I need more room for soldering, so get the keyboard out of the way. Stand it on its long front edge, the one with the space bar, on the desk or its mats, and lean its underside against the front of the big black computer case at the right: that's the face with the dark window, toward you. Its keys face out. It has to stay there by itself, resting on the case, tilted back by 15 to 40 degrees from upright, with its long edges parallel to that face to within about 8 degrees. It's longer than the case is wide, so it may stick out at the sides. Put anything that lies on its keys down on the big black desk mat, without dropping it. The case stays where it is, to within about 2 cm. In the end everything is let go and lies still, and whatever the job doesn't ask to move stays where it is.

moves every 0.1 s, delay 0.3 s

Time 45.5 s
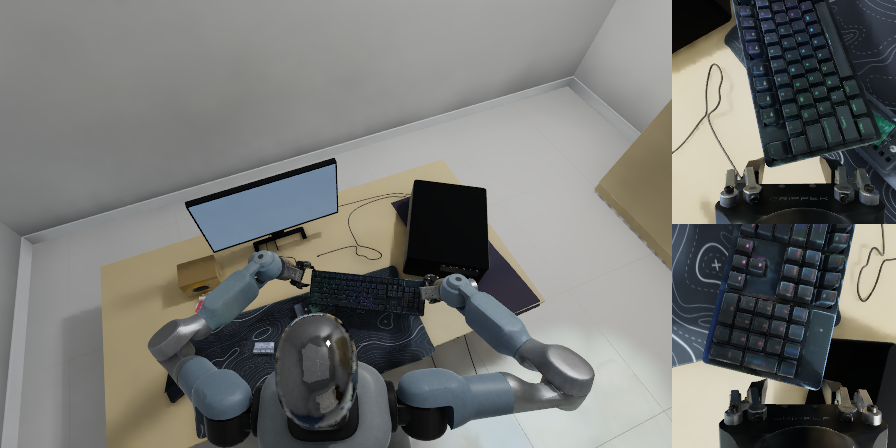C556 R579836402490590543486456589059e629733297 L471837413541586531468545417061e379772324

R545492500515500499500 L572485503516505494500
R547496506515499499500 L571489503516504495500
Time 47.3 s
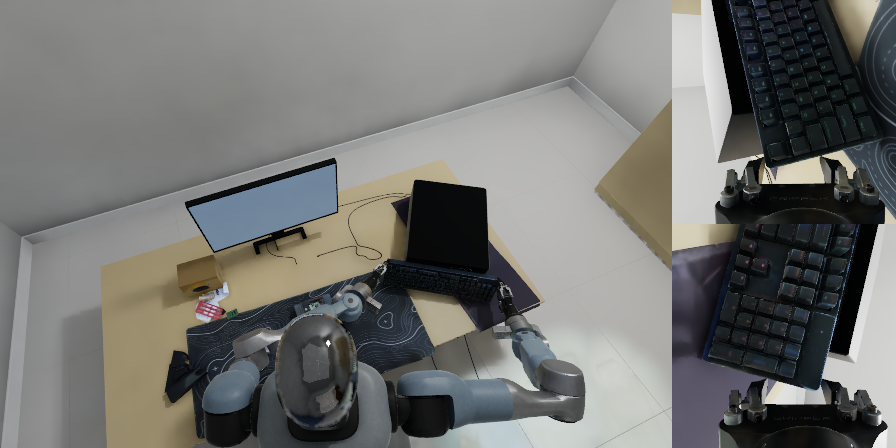C556 R648844411500540592480410539059e628742294 L542846430551541576470591471061e428797327

R491499504 L513495493500502498500
R491499504 L513495493500502498500
R491499504 L513495493500502498500
R491499504 L513495493500503498500
R492499504 L513495493500503498500
R492499504 L513495493500502498500
R491499504 L513495493500502498500
R491499504 L513495493500502498500
R496498503501499502514 L508494494500503498514
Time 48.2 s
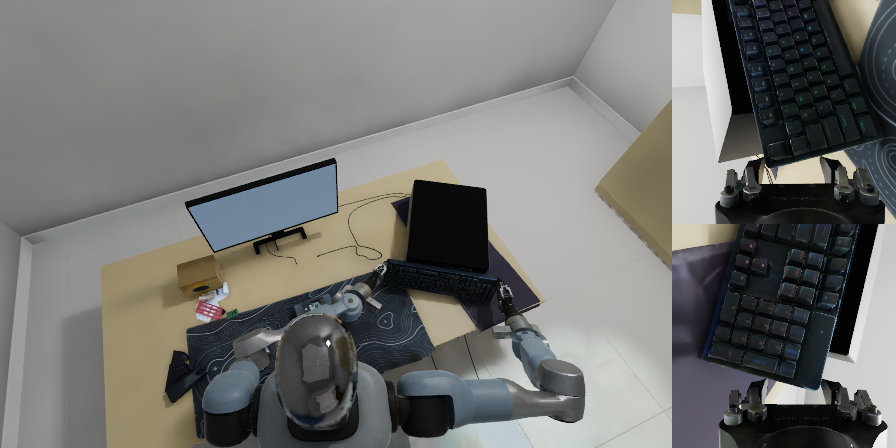C556 R648844411500540592480410539059e628742294 L542846431551540576470591471061e428797327

R501498502501499502509 L503494495500503498508
R504498502501499501506 L500493496499502498505
R508499500 L497494498
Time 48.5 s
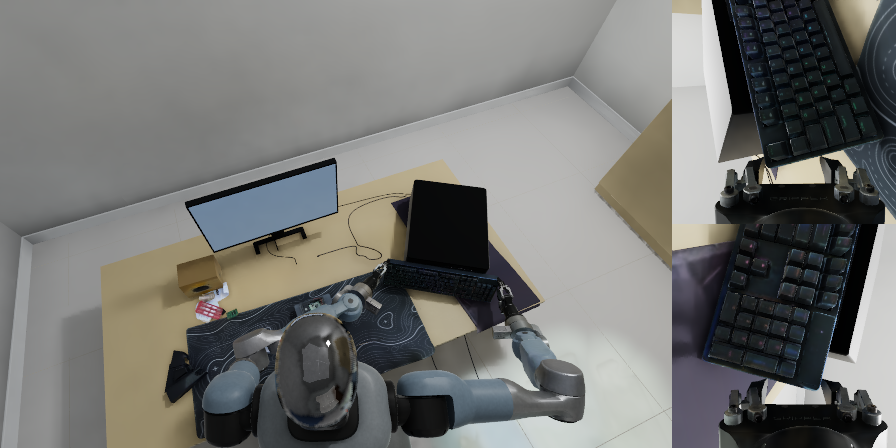C556 R648844411500540592480410539060e628742294 L542846431551540576470591472062e428797327

R512494497 L493490499
R516490494 L488488499
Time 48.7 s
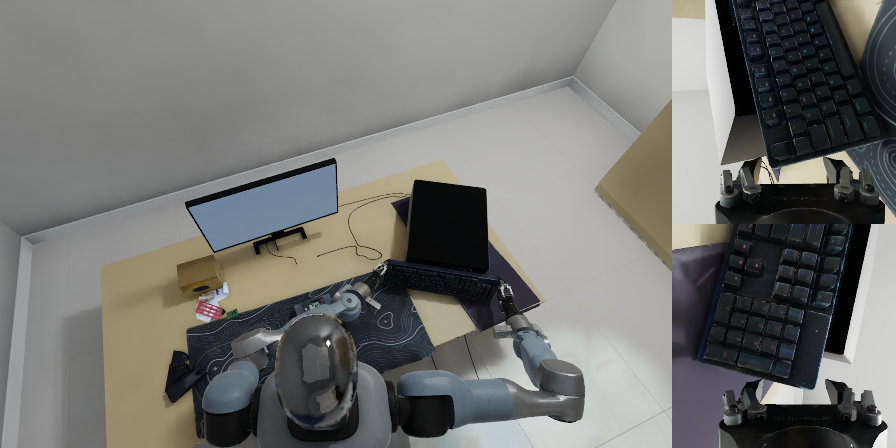C556 R648843412498539592481409538068e628742294 L542845430553540575471591472068e427797327

R516483486 L485482493
R514480479 L485477486
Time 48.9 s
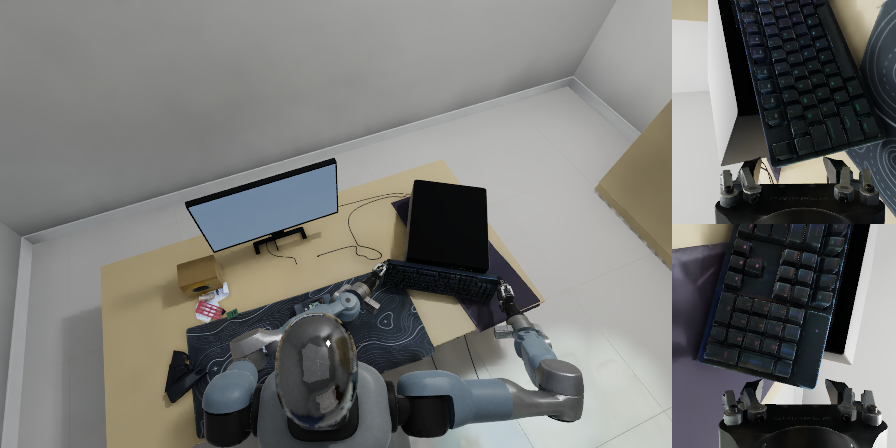C556 R649843412497539592482409537068e628743294 L542844429553540574471591471068e426797327

R507480473 L489473478
R501481470 L492473474
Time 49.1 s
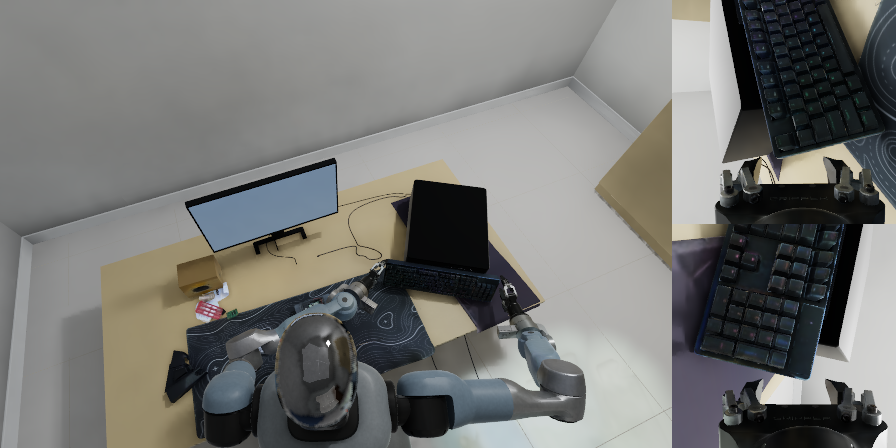C556 R651840411497538592481409537068e628740293 L538842429553540574471591471068e422797326

R499486474 L496477476
R500490480 L498482480
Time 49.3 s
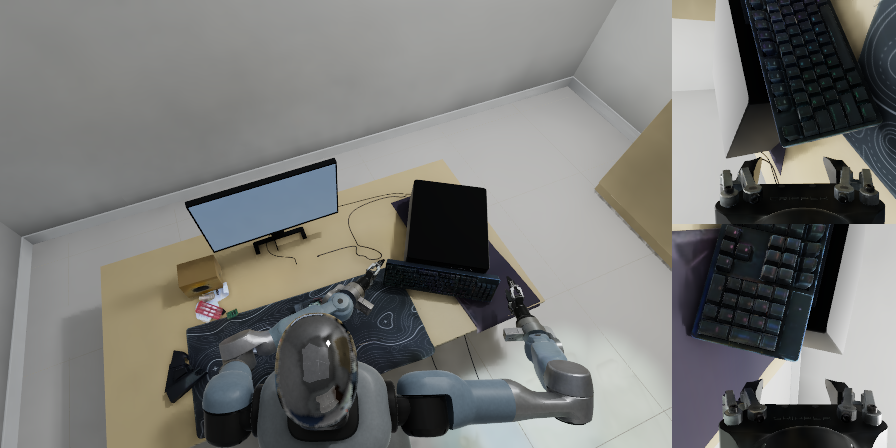C556 R654836408498538593481409537068e629736292 L536839427553541574471591471068e419796326

R500496489 L499490489
R501500494 L501496495e500503495
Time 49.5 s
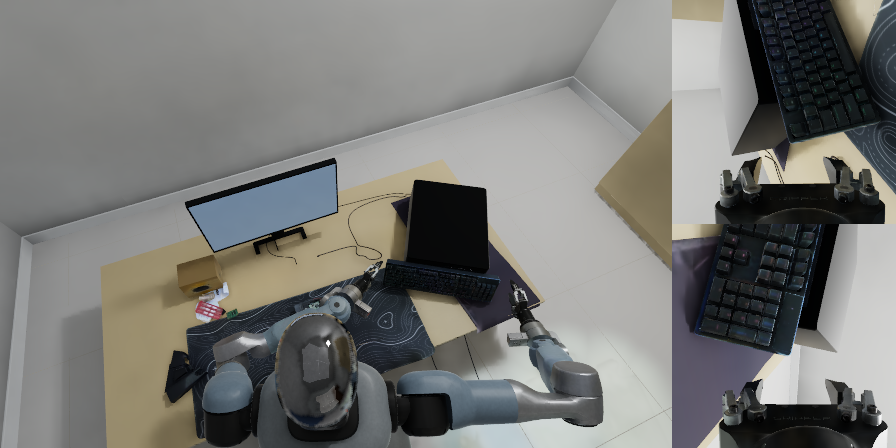C556 R654831401498538593481409537068e630728290 L533833421553540575471591471068e414796324

R502501498 Le502503495
R503501498
